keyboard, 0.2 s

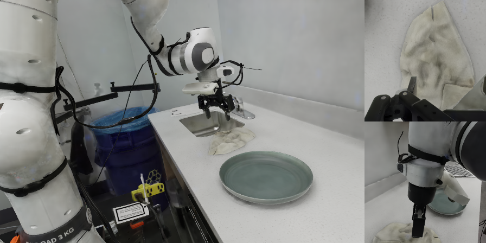R 98 291 834, 8 99 10, -75 0 66, 88. Camera 404, -5 31 95, 99 16 0

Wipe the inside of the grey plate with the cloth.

> d2 f1 w5
